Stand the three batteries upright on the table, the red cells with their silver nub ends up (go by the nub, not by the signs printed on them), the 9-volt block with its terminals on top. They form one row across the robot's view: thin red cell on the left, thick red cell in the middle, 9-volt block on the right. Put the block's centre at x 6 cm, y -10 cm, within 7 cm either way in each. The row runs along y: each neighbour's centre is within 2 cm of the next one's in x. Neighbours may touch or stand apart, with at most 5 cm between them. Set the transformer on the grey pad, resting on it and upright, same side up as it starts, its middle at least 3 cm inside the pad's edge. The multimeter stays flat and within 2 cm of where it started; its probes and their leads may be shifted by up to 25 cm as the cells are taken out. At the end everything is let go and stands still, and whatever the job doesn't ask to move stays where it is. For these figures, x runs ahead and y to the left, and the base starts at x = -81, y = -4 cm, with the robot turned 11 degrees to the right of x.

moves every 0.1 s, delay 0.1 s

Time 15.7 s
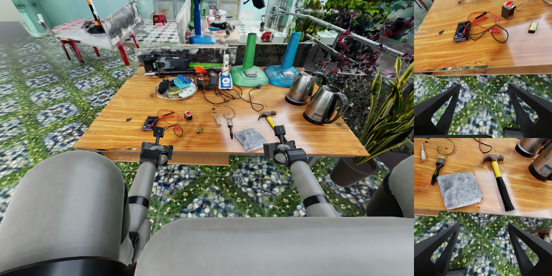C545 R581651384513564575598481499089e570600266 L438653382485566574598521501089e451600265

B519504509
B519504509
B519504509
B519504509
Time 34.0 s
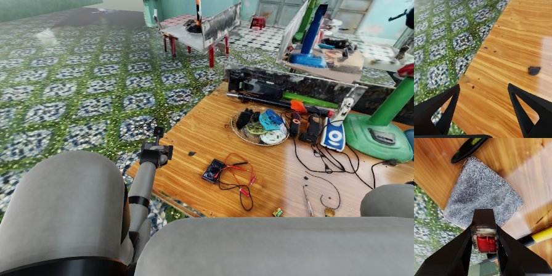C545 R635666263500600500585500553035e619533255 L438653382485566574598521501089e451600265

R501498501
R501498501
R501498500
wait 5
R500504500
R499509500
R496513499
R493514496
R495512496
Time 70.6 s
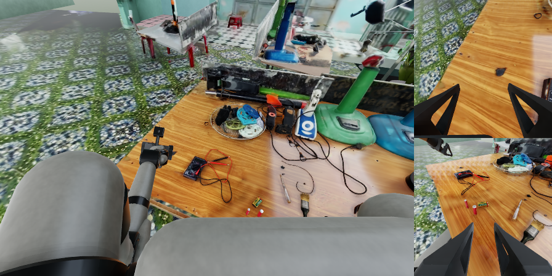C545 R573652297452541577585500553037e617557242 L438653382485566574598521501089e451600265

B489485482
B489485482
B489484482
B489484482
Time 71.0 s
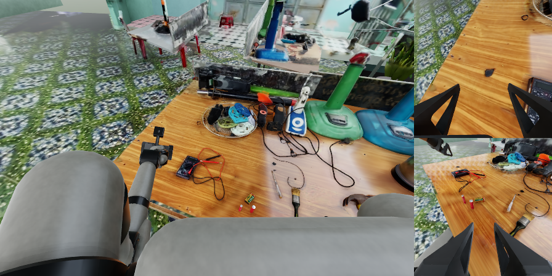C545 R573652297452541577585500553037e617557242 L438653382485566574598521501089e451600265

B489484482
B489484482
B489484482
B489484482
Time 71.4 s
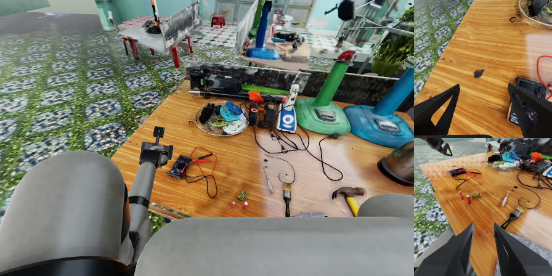C545 R573652297452541577585500553037e617557242 L438653382485566574598521501089e451600265

B489484482
B489484482
B489484482
B489484482
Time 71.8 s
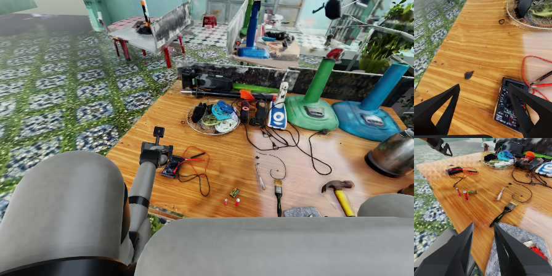C545 R573652297452541577585500553037e617557242 L438653382485566574598521501089e451600265

B489484483
B489484483
B489484482
B489484482
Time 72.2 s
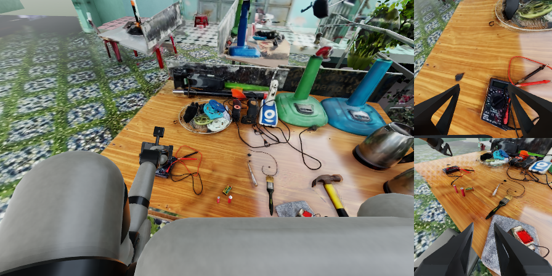C545 R573652297452541577585500553037e617557241 L438653382485566574598521501089e451600265

B489484482
B489484482
B489484482
B489484482
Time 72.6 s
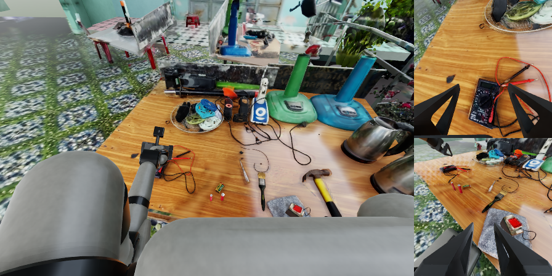C545 R573652297452541577585500553037e617557242 L438653382485566574598521501089e451600265

B490484482
B490484482
B492488488
B495493493
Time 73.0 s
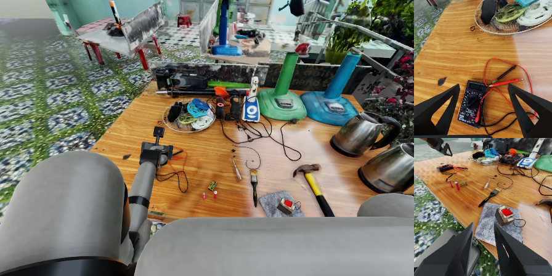C545 R573652297452541577585500553037e617557242 L438653382485566574598521501089e451600265

hold
hold
hold
hold
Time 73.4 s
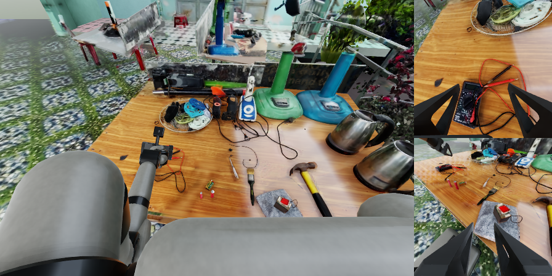C545 R573652297452541577585500553037e617557242 L438653382485566574598521501089e451599265

L509501495499507499460
L519503491497514498460
L533508482494522498474
L541513475492526498494
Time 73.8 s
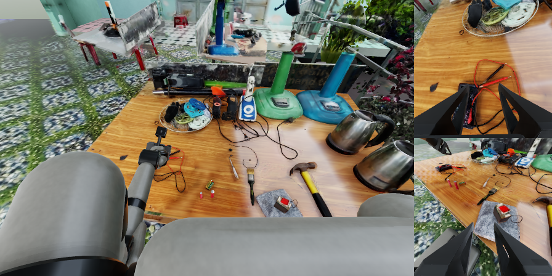C545 R573652297452541577585500553037e617557242 L446653380499568573597519483046e447599263

L547515471489524499500
L548513470488521500500
L554511472488517501500
L550508475488514502500
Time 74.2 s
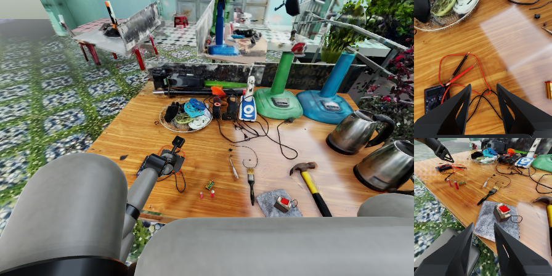C545 R573652297452541577585500553037e617557242 L468660367521579557587512452047e441596261

L552508475486512504500
L552508475485510506500
L552506479481507509500
L548506480477506513500
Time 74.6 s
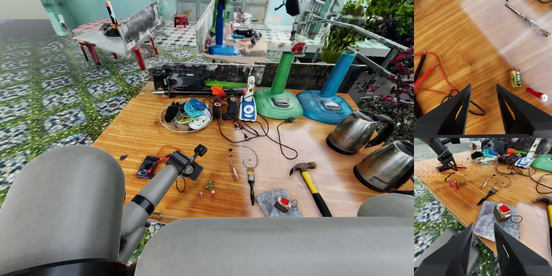C545 R573652297452541577585500553037e617557242 L488667354518593531578506438047e448593271

L541503488477504515500
L536503493478502515500
L523507498484501511500
L516510501491500506500
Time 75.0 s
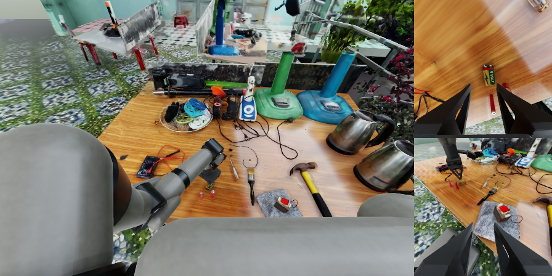C545 R573652297452541577585500553037e617557242 L501672348499600500575501434047e464587287

L508506503496500502500
L505500500
L503497502
L502498501
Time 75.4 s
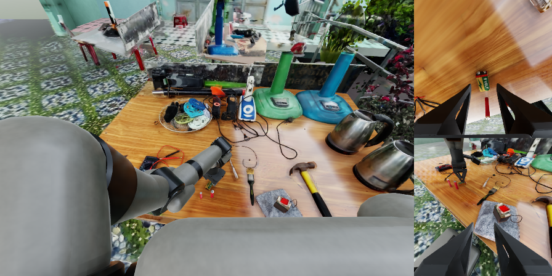C545 R573652297452541577585500553037e617557242 L502674349496600496575500434047e472583293

L502498501
L502498500
L502498501
hold
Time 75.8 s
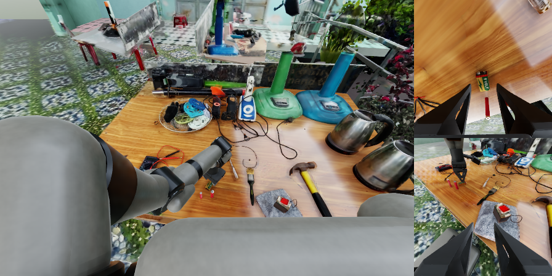C545 R573652297452541577585500553037e617557242 L502674349496600496575500434047e472583293

hold
hold
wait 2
L500501500499502501500
L500503501498504502500
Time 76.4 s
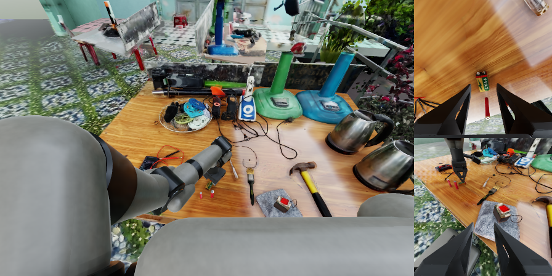C545 R573652297452541577585500553037e617557242 L502674349496600495575500434047e473581294

L500504502498504503500
L502505502498503503500
L503507501
L503508500498500501500
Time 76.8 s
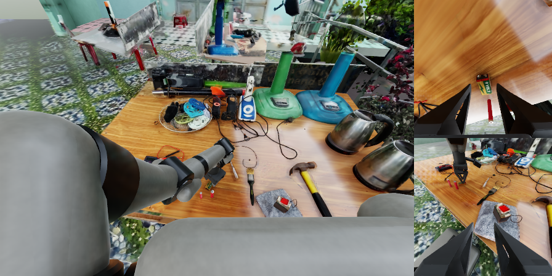C545 R573652297452541577585500553037e617557242 L502677349492599493572501430047e479577297

L501508499e524485509
L505505498498501501500
L507503500
L506504497
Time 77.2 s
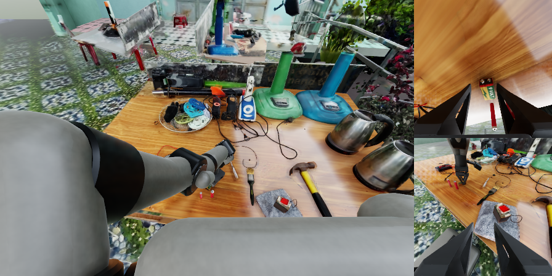C545 R573652297452541577585500553037e617557242 L501679351489599492571503430047e486574299

L506505493
L500502498
L501499500
L502499499
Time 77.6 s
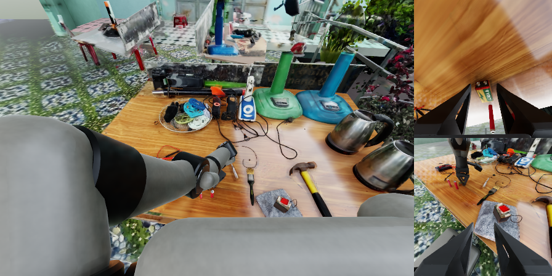C545 R573652297452541577585500553037e617557242 L502680350490599491571501430047e487575298

hold
L497500500
L498500500
hold
L498499501
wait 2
L500499500500499500460
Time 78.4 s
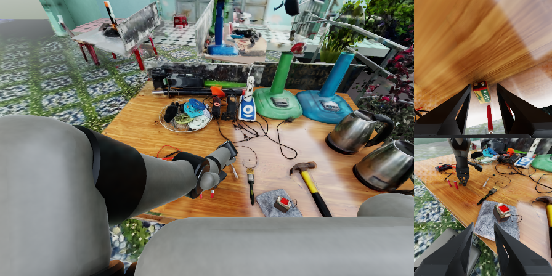C545 R573652297452541577585500553037e617557242 L503680349491599491571500430047e487575298

L500499501500500500460
L500500500500500501468
L503500498499500500475
L505500496499500498475
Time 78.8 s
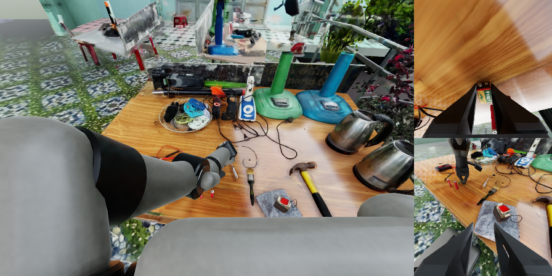C545 R573652297452541577585500553037e617557242 L502680350489599492571502430025e487575298

L503500497499500499476
L501493504502501499490
L498489501502500498490
L491489501
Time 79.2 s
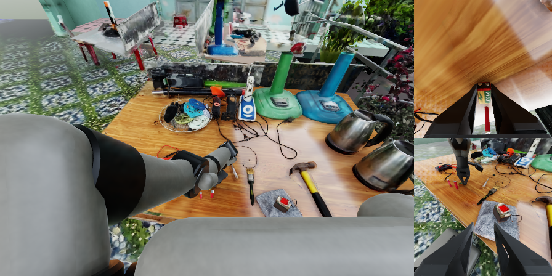C545 R573652297452541577585500553037e617557242 L508679348496599491571496429024e484574299

L482483509505499501490
L486486505504499501490e470498501
L493476500510503492490e434511487
L497463500518506484490
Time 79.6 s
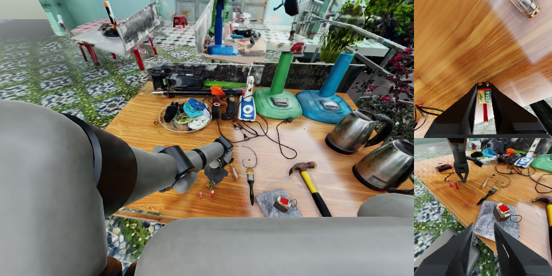C545 R573652297452541577585500553037e617557242 L506674349498600496571499429024e473573298

L495457491522508477490e395513460
L490460482523509474490e399503453
L492464477523509471490e412495449
L494469479522507472490e432490452
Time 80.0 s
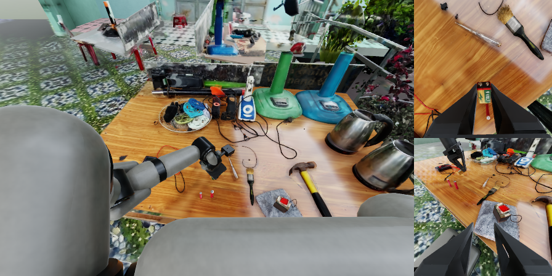C545 R573652297452541577585500553037e617557242 L509657351532591526562500422024e443577286

L497482478519503474490
L504488475518502473490
L511497471518497472490
L513505471518492473490
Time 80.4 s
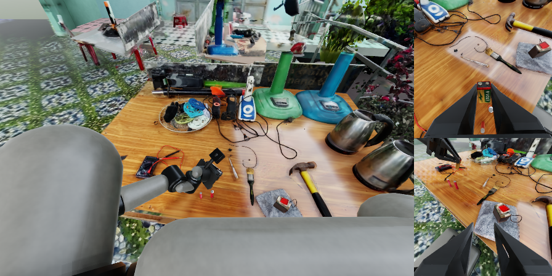C545 R573652297452541577585500553037e617557242 L512645343568552552559502420024e427580266

L511525473515483479490
L511537477512476484490
L515537483510476487490e561551455
L513536489508478490490e570543461
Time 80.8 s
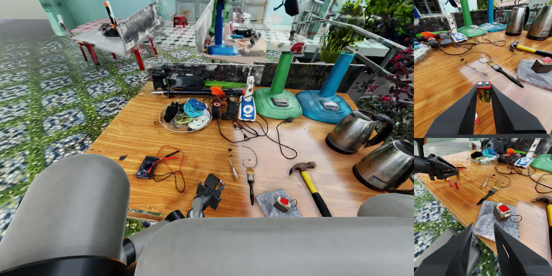C545 R573652297452541577585500553037e617557242 L514658336559522578579503439024e439595251

L509530493505486492490
L509521496504494494490
L504506504503498497490
L504497505e509502497
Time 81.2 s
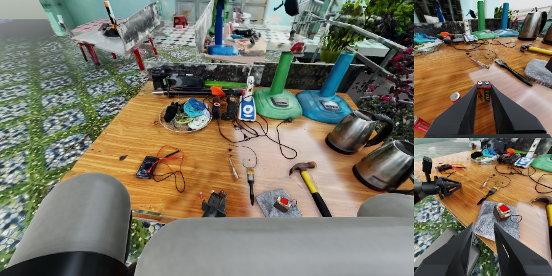C545 R573652297452541577585500553037e617557242 L515669333549515586587501451024e456605244

L504494503e504501495
L503496501
L504499498
L504498500
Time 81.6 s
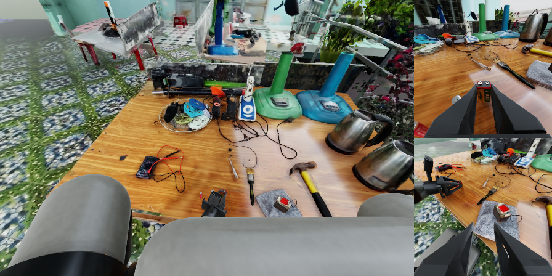C545 R573652297452541577585500553037e617557242 L515669334549514586587500451024e458605244

L502498501
L502498500
hold
hold
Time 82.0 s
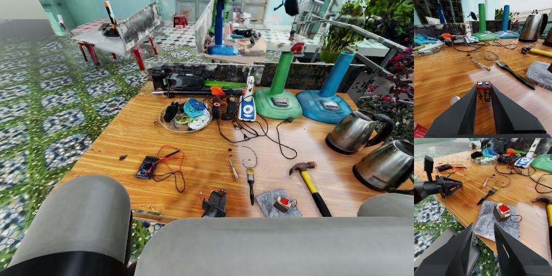C545 R573652297452541577585500553037e617557242 L516668334549513586587500451024e458605244

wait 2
L500501499
L500503498
L499506498
L499506497e512503494
L498506498e512503492
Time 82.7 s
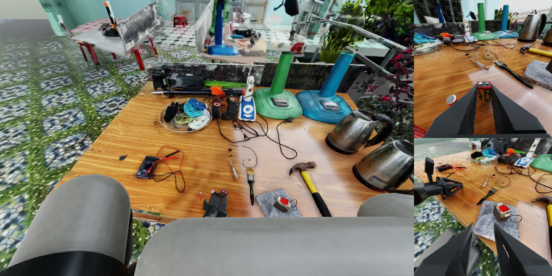C545 R573652297452541577585500553037e617557242 L516670334549514586587500450024e460606244

L500505496
L501503497
L498504498
L498502499
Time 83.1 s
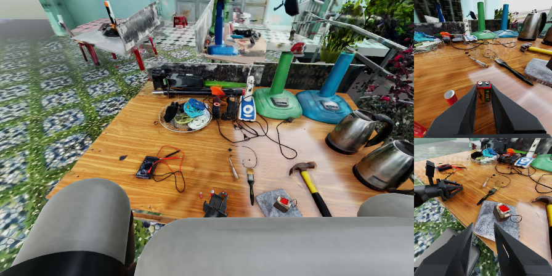C545 R573652297452541577585500553037e617557242 L516672333549513586587499450024e462606242

hold
hold
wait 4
L499500500501500500526
L499500500501500500526
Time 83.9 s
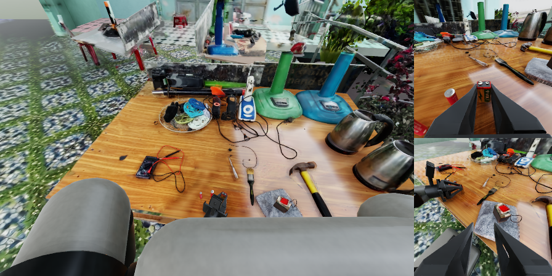C545 R573652297452541577585500553037e617557242 L516672333549513586587500451025e463607243

L500500500500500500522
L500498501500500500505
hold
hold
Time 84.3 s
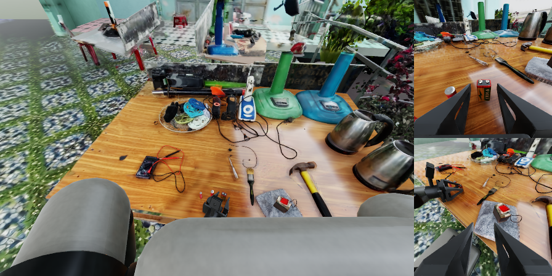C545 R573652297452541577585500553037e617557242 L516672332549513586587500451048e463607243

hold
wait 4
L497498494
L493497488
L490496484
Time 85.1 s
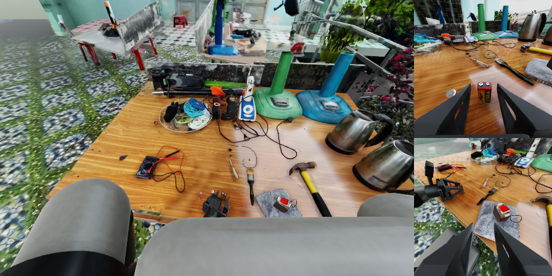C545 R573652297452541577585500553037e617557242 L516670332550511586587501450048e461606240

L490496482
L490482485495499502500e477492466
L489471487493499504500e469487460
L487469479486499508500
